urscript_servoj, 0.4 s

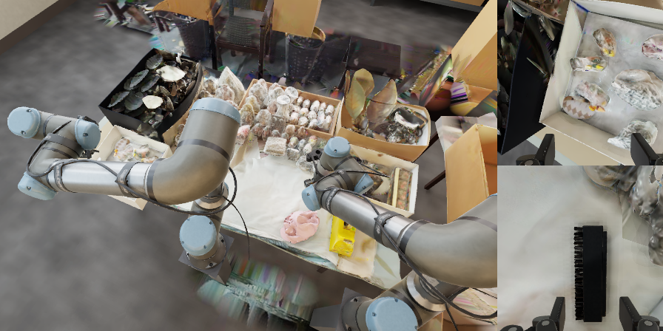R joints -38 -102 -120 -48 91 11, 398 -14 56, 0 0 -100, 64 -76 0, 52. L joints 13 -82 -110 -73 64 172, 144 792 281, 41 15 -90, -85 -30 -44, 69. Camera -156 59 1067, 47 20 -86, 40 -92 0
servoj([-0.6709, -1.7868, -2.1021, -0.8413, 1.5933, 0.1929]) # right
rq_move(105) # right
servoj([0.2292, -1.4339, -1.9272, -1.2656, 1.1120, 3.0026]) # left
rq_move(55) # left

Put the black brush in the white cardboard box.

servoj([-0.6719, -1.8428, -2.1307, -0.7590, 1.5937, 0.1914]) # right
rq_move(103) # right
rq_move(56) # left
